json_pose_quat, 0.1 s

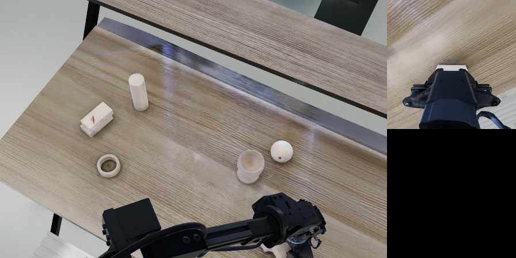R 239 -184 54, 3 -3 -100, -53 -85 1, 29. Camera -2 -134 810, 42 22 -88, 46 -89 0
{"arm": {"position": [0.239, -0.184, 0.054], "rotation": [0.011, 0.961, -0.276, 0.021], "gripper": 0.029}}

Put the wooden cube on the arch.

{"arm": {"position": [0.240, -0.181, 0.053], "rotation": [0.007, 0.962, -0.272, 0.020], "gripper": 0.018}}
